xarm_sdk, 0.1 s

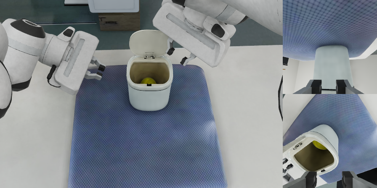R 594 -94 263, -25 40 -88, -63 -76 -16, 34. L 628 123 159, -22 -90 -38, 97 -25 1, 19. Camera 59 10 874, 56 -1 -83, -2 -100 0
right.set_servo_cartesian([594.4, -93.7, 262.6, -169.7, 26.2, -35.2])
right.set_gripper_position(368)
left.set_servo_cartesian([627.8, 122.9, 158.7, 178.0, 67.4, 73.9])
left.set_gripper_position(203)

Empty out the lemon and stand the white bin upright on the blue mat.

right.set_servo_cartesian([602.3, -118.0, 243.1, -172.2, 42.0, -53.2])
right.set_gripper_position(533)
left.set_servo_cartesian([621.6, 116.7, 151.7, 179.2, 77.7, 83.7])
left.set_gripper_position(53)
